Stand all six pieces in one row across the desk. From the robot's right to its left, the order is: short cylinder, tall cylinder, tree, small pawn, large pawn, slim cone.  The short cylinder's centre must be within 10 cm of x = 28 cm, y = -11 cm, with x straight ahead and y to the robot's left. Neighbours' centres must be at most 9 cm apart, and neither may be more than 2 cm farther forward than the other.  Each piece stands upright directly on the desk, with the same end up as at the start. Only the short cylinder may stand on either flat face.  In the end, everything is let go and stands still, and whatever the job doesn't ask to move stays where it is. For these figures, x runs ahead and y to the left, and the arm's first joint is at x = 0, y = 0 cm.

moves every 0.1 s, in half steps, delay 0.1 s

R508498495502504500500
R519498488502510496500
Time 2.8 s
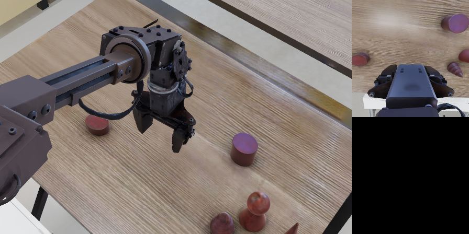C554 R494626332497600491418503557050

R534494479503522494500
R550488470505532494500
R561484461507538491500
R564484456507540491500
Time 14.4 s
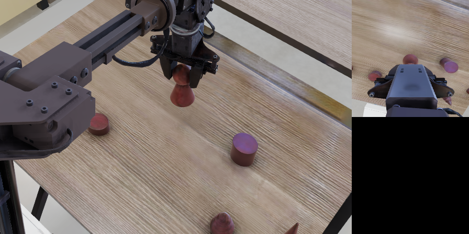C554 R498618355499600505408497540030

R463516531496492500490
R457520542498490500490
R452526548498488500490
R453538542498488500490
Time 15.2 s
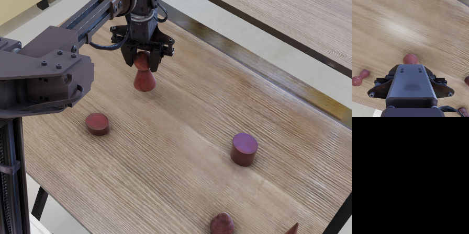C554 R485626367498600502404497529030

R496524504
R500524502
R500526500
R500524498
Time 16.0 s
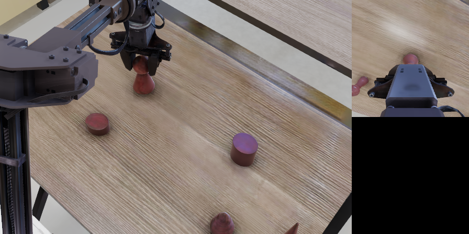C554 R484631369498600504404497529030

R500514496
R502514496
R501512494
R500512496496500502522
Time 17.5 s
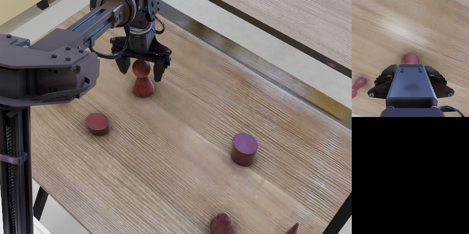C554 R484632369499600504404497529050

R492428497508496497500
R478444474502490500500
R464468455498486500500
R453490446498482500500
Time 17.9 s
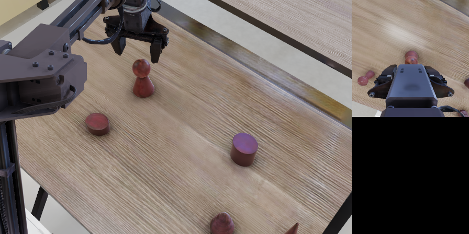C554 R481621366499600506403497525050

R451500446498480500500
R453508448500480500500
R455516450500480500500
R455522448500482500500
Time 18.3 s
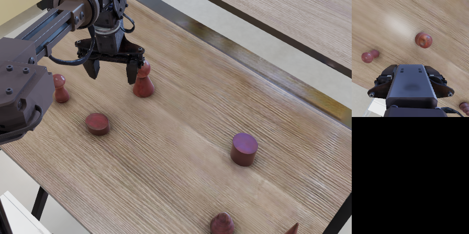C554 R472624354498600503401497513050

R465530463500486500500
R478534476500490500500
R487534485500494500500
R489530487500494500500
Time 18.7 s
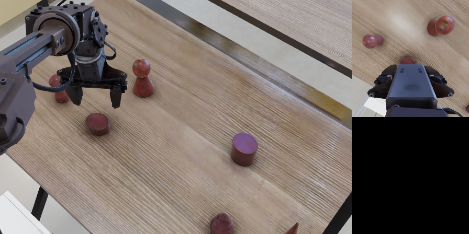C554 R468630349498600503400498507050

R491522491
R493518493
R496516496
R498516498
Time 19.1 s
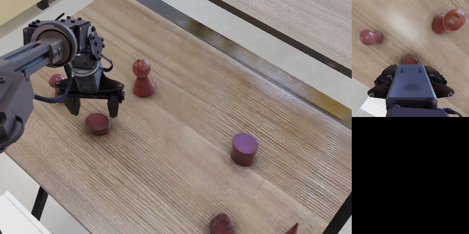C554 R467634348498600504400498505050

R498518498498498500500
R498518496
R498518496
R498510498
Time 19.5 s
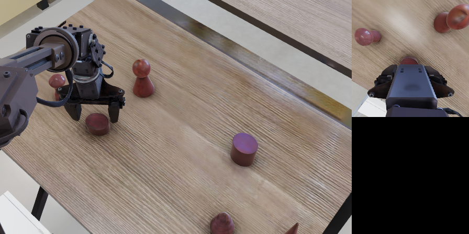C554 R466637347498600503400498505050

R498504498
hold
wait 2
R498512500
R498520502
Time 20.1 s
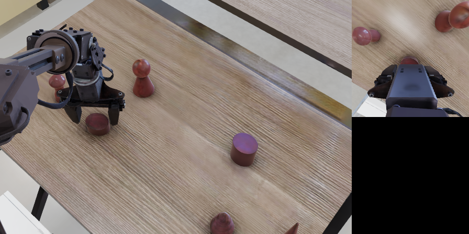C554 R466638347498600504400498505050

R498526500
R498524498
R500516498
R500512498
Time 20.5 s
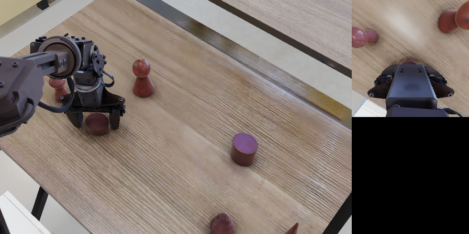C554 R466642347498600503400498505050

R500504500498500500460
R500504498498500500460
R500502498498500500462
R500500500500500500463
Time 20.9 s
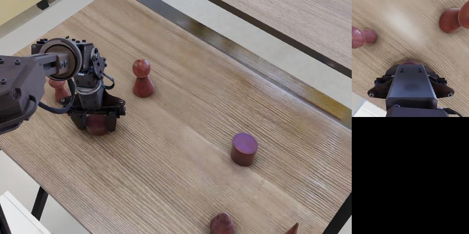C554 R466643347498600503400498505038

R500502500500500500463
R501486508504500500490
R501470514510500499490
R501450516512500499490
R501436512508500499490
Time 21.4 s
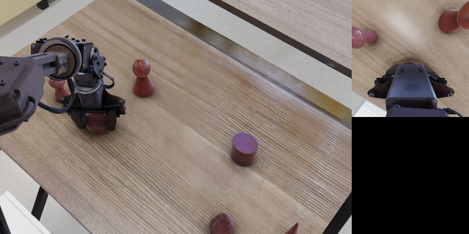C554 R466640348498600504400498505038

R500442502500500500490
R499456490492502501490
R499476492
R500488502
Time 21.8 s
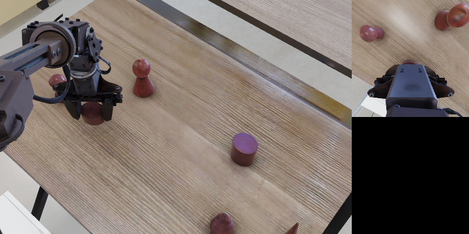C554 R466633346497600500400497504038

R501490506
R500492504
R500492504
R500492504
R500494502
R500496502
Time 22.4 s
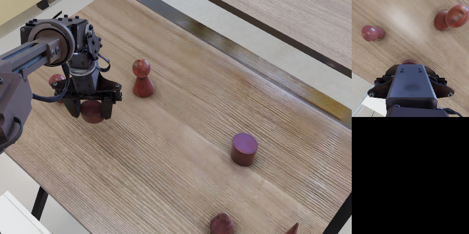C554 R466632346497600501400497504038

R502498502
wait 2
R516498495502502500490
R529496489
R553494483502508500490
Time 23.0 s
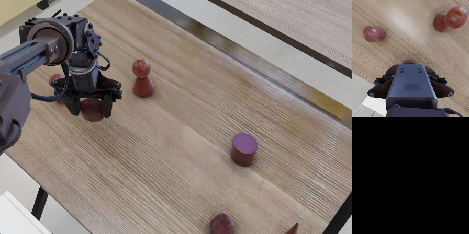C554 R466631347498600503400498503038

R570492478502514500490
R572494474502516500490
R572496472502516500490
R574496470500514500490
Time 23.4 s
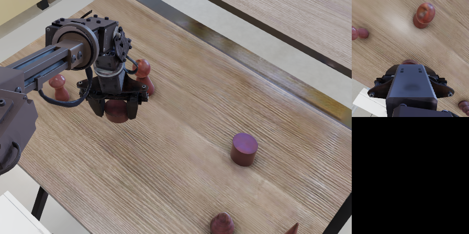C554 R479629343499600505401498510038

R577494467500516500490
R556496477502514500490
R554494475500512500490
R564492472500512500490
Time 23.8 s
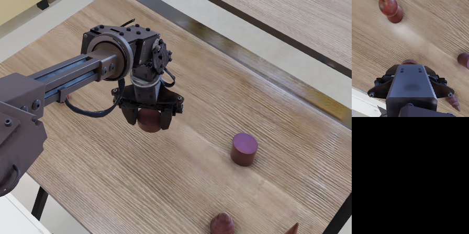C554 R490628339499600505401499516038

R573494466498516500490
R558496475500514500490
R556498473498512502490
R564496470498512502490
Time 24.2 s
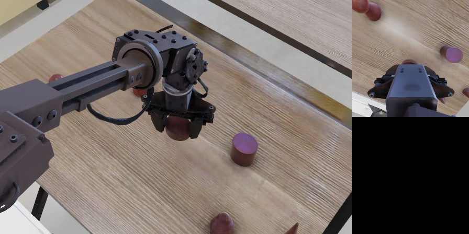C554 R501626334500600506403499523038

R573498466498516502490
R554502473498512500490
R554504473498512502490
R562506469498512502490
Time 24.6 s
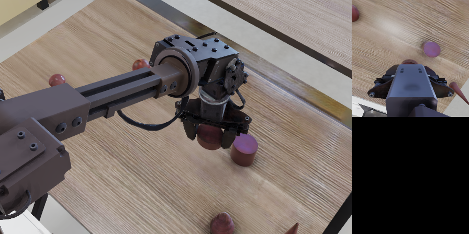C554 R512625330501600505404499529038

R573506464498516502490
R552508469498512502490
R552516471498512502490
R560524471498512504490
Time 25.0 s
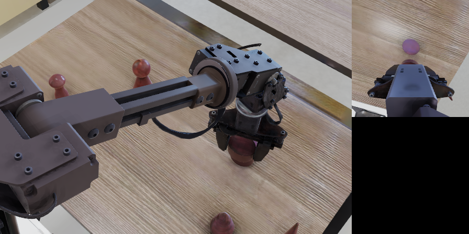C554 R523625325501600505407499536038

R569528466498514504490
R548524470498510504490
R534536477498508502490
R529548483498506502490
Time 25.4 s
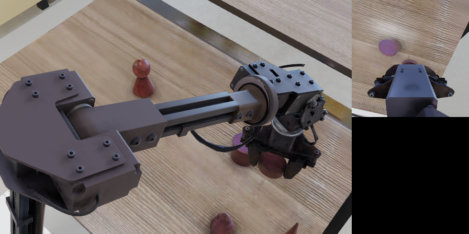C554 R533629320500600503409498542038

R525552484498506502490
R523544484500506502490
R515528491
R509526491
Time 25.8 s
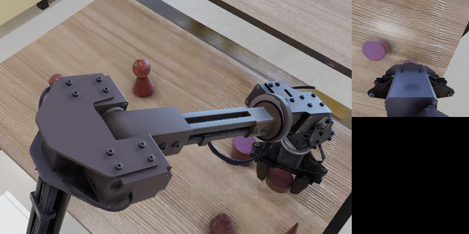C554 R537637319499600503410498544038

R505526494
R502528496
R499526494
R501524492
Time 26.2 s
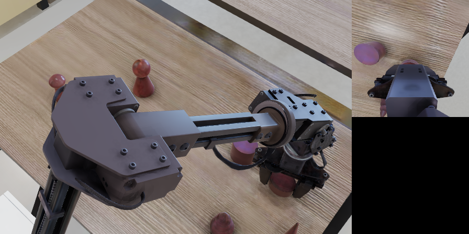C554 R538640319501600503410499544038

R501522494
R499524492
R497518492
R497514492
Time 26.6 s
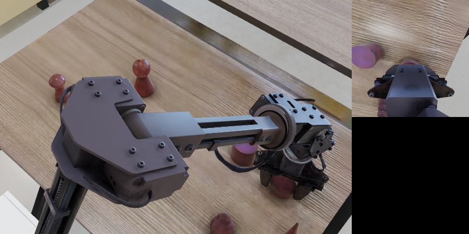C554 R538642319501600503410499544038

R499512494
R499512492
R499510492498502502514
R497510492498502504513
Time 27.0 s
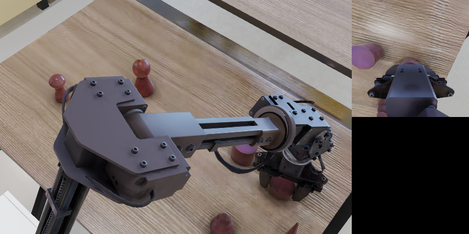C554 R538642319501600503410499544038

R499508494498502504511
R499506494
R499506494
R500504498
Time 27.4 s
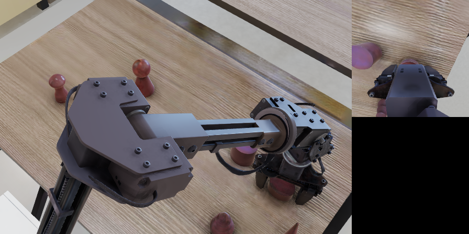C554 R539643319500600503410499544049

hold
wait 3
R504486504502500496500
R508476505503500492500
R512448505505500492500
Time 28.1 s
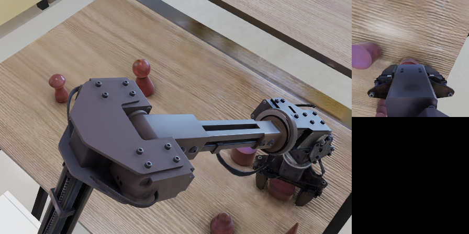C554 R539643318500600503410499544049

R512422505507500491500
R513400489505502490500
R510394471503506492500
R504418451502508496500
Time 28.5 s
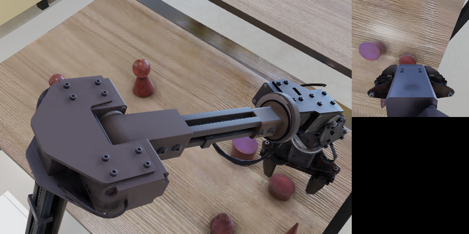C554 R540628316503600505411501546049

R501442440502508498500
R497460438500508500500
R496476458500506500500
R495492466498506502500
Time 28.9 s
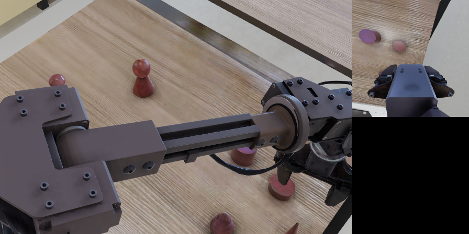C554 R541618306506600506413502550049

R493502466498504504500
R493504464498504504500
R493502470
R492506483498502502500
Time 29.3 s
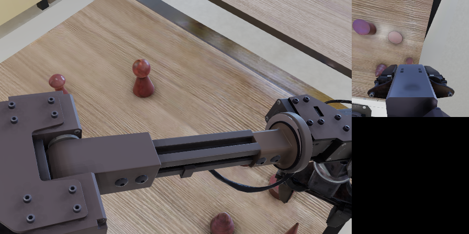C554 R539620301503600504414500552049

R493512493
R494512497500502502500
R494514499500502504500
R496514498
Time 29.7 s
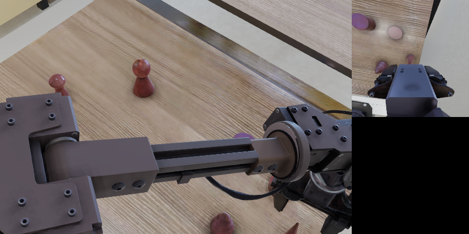C554 R538621300501600504415499552049

R496512496
R496512496498500502500
R498506498
hold
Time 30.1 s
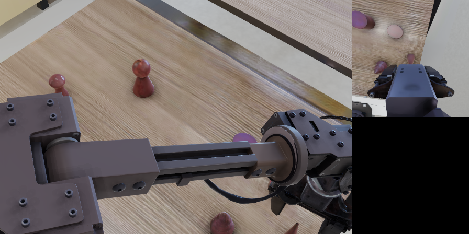C554 R538623299500600503415498552049

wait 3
R498514498
R498526496
R498540496
R500542498
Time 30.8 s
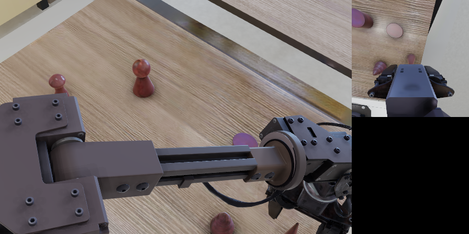C554 R537627299500600503415499552049

R500534498
R498526498
R500516498
R502510500
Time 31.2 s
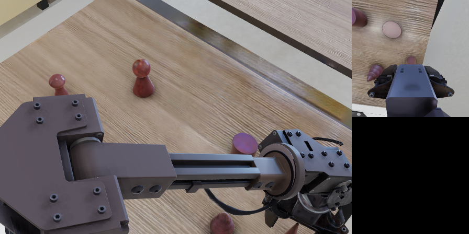C554 R537633299500600503415498552049

R502504500500500500460
R500502500500500500460
R500502500500500500464
R502500500500500500483
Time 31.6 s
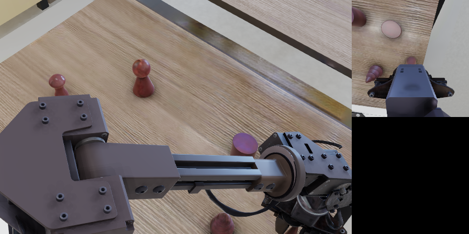C554 R537633299499600503415498552011

R502500500500500498490
R500500500500500500490
R500500500500500500490
R508484503501500494490
R516468505503500490490
R516448505503500490490
R510436503503500492490
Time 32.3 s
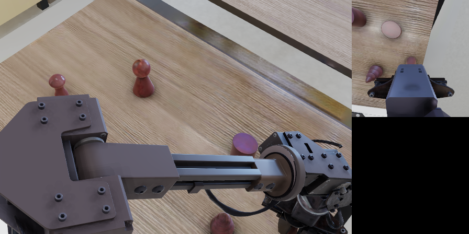C554 R538631299502600504415500552011

R498444498500500500490
R486458495497500508490
R490476497499500506490
R500486500
